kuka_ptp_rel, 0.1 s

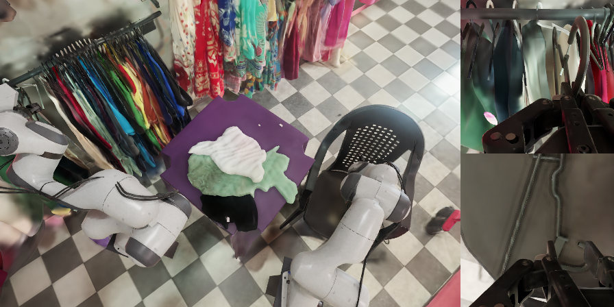R joints -11 62 -13 -95 19 151 -21, 561 -657 -171, -8 0 -100, 27 96 -2, 36. L joints 81 -68 -7 -153 -31 134 -149, 171 742 549, 47 66 -58, 82 -58 0, 7. Camera -97 -93 1292, 41 14 -90, 32 -95 0

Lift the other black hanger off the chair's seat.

R: PTP_REL {A1 -0.24, A2 1.23, A3 0.24, A4 0.84, A5 0.05, A6 0.37, A7 -0.07}
R: GRIP(35.8)
L: PTP_REL {A1 -0.25, A2 1.07, A3 -0.54, A4 -0.50, A5 -0.64, A6 1.58, A7 0.24}
L: GRIP(0.0)
